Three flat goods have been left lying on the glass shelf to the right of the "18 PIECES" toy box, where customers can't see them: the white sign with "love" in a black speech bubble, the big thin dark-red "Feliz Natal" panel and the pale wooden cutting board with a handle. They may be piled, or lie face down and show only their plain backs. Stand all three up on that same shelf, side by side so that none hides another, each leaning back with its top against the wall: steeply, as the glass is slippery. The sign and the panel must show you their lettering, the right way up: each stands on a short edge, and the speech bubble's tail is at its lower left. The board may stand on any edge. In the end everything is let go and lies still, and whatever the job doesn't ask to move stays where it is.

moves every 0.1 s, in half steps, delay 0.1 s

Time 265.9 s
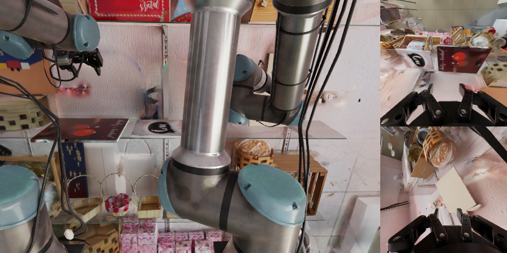C522 R581553476557536574433468567054 L414540460506575566401510497072

R520480465512488504500 L526540516502504500500
R520480465512488504500 L528538517
R520480465512490504500 L527538519
R520480465512490504500 L527538519
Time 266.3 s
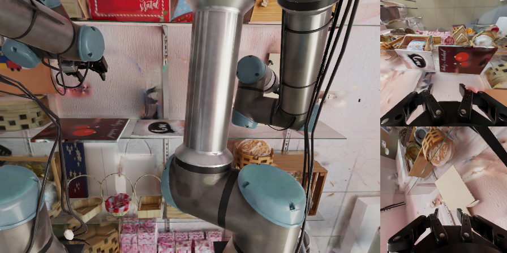C522 R584551472552533578430464562054 L417545462507575566401510499072

R520480465512488504500 L527538519
R520480463512488504500 L527538519
R517482466512488502500 L526536516
R517482466512490502508 L527534519498502500500
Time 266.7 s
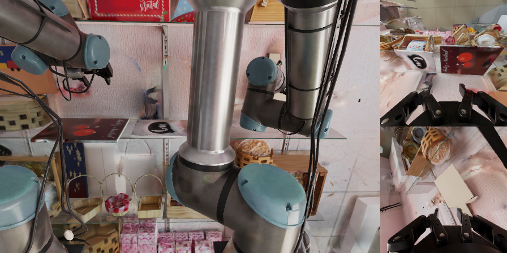C522 R586548467548530582428460557054 L421549464507575566400510499072

R517482466512490502508 L527534519
R518482464512490504508 L529534521
R520480465512488504508 L529534523498502502500
R520480463512488504500 L531532523
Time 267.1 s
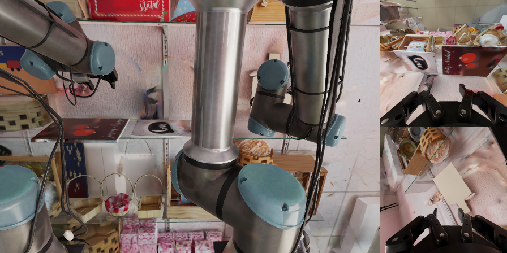C522 R588546463544527586427456552061 L424553466507575566400510500072

R520480463512488504500 L531532523496502501500
R520480463512488504500 L531532523
R517482466512488504500 L529528523
R514486476508492503500 L528526525496500501495
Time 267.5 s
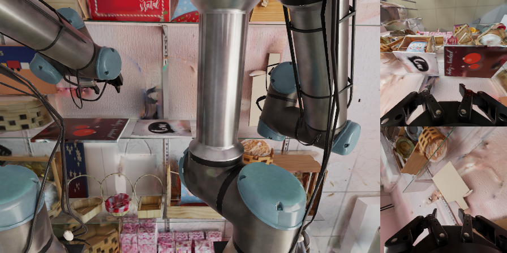C522 R591544459539523589425452546062 L427557469507576565400509501072

R509490483506494501500 L530524527496500501495
R506494491 L532524527496500501495
R503498496 L532524529496500501490
L532524529496500501500
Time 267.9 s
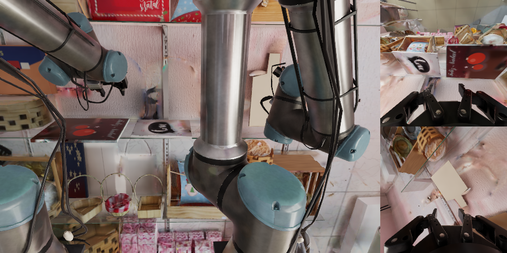C522 R592542456537521591424450542062 L431560472507577563400509500068

L532524529496502501500
L534524530493502503500
L532524529493502503504
L532524529493500503500
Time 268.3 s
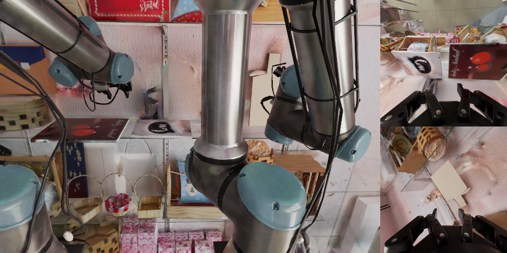C522 R592542456536520591424450542062 L435563475507578562400508501062

L532524529494500501500
L532524529494500501500
L534524530494500501500
L534524530493500503500
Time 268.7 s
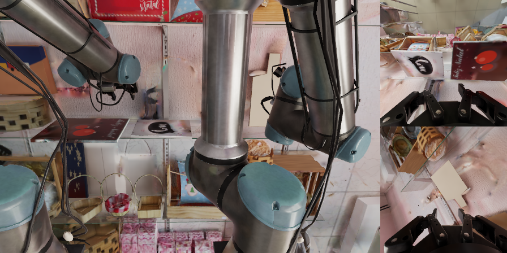C522 R592542456536521591424450542062 L438566479506580559400507501068

L534524530493500503500
L534522530493500503500
L534522530493500503500
L532522531492500501500
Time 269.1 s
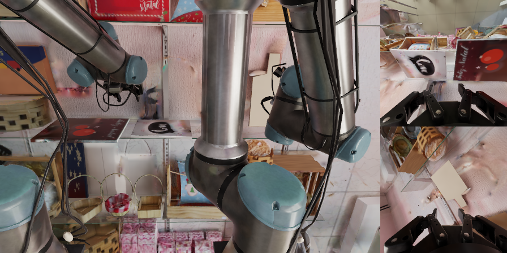C522 R592542456536521591424450542062 L442569482505582557400506501068

L532524531492500501500
L532524531492500501500
L534524530494500501500
L534524530493500503500
